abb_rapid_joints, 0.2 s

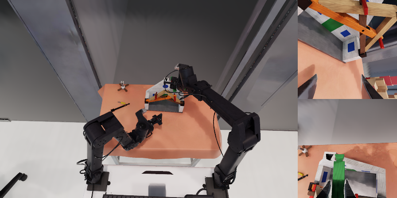R joints 28 98 83 -24 3 26, 452 -84 238, 68 29 -67, 10 -95 -30, 15. L joints -50 107 28 63 -17 -63, 312 0 101, 80 -52 -30, -5 -56 83, 59. Camera -172 36 991, 57 2 -82, 3 -100 0
T_ROB_R: MoveAbsJ [28.3,98.2,82.6,-23.5,3.4,26.4], vmax, fine, tool0;
T_ROB_R: g_MoveTo 15.3;
T_ROB_L: MoveAbsJ [-50.4,106.8,28.4,63.2,-17.3,-63.5], vmax, fine, tool0;
T_ROB_L: g_MoveTo 58.6;

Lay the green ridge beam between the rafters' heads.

T_ROB_R: MoveAbsJ [32.1,100.3,86.4,-24.2,9.1,33.1], vmax, fine, tool0;
T_ROB_R: g_MoveTo 0.0;
T_ROB_L: g_MoveTo 59.5;
